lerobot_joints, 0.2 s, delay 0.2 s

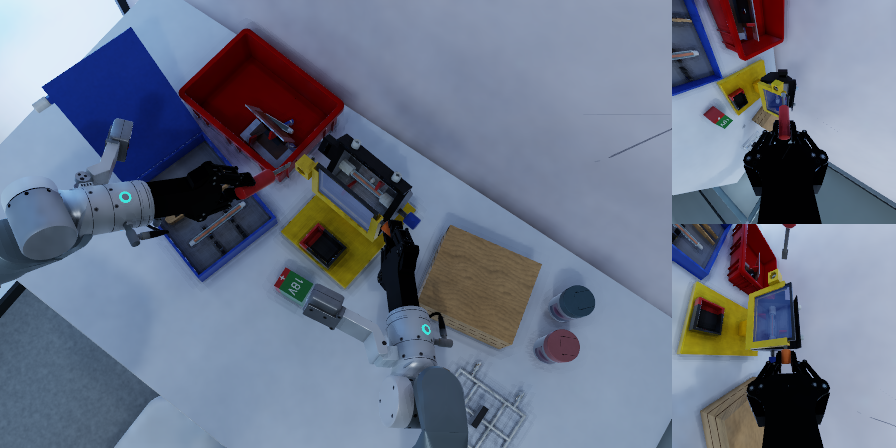R joints 87 42 -106 -83 17 -1 -1, 632 -62 173, 72 60 -34, 45 -4 89, 17. L joints -35 34 19 -114 -140 -18 70, 541 133 246, 74 -42 -53, 56 -5 83, 20. Camera 383 -143 1030, 23 17 -96, 60 -80 0
{"right_j1.pos": 87.2, "right_j2.pos": 42.4, "right_j3.pos": -106.1, "right_j4.pos": -83.2, "right_j5.pos": 16.8, "right_j6.pos": -0.6, "right_j7.pos": -0.9, "right_grip.pos": 23, "left_j1.pos": -35.2, "left_j2.pos": 33.5, "left_j3.pos": 19.4, "left_j4.pos": -114.3, "left_j5.pos": -140.2, "left_j6.pos": -18.3, "left_j7.pos": 69.9, "left_grip.pos": 27}

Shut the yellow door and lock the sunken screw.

{"right_j1.pos": 85.2, "right_j2.pos": 38.0, "right_j3.pos": -104.3, "right_j4.pos": -74.0, "right_j5.pos": 16.4, "right_j6.pos": -4.7, "right_j7.pos": 0.6, "right_grip.pos": 0, "left_j1.pos": -35.2, "left_j2.pos": 33.5, "left_j3.pos": 19.4, "left_j4.pos": -114.3, "left_j5.pos": -140.2, "left_j6.pos": -18.3, "left_j7.pos": 69.9, "left_grip.pos": 0}
